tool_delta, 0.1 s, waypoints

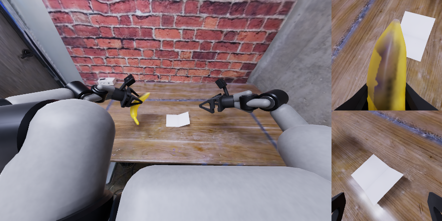R 209 375 417, -68 54 49, 69 25 68, 89. L -139 361 430, 74 58 34, 37 6 -93, 34. Base. Camera 550, 0 72 70, 100 0 0

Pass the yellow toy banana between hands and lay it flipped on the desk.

R501493504508500499500 L512509505498507504466 B500500500
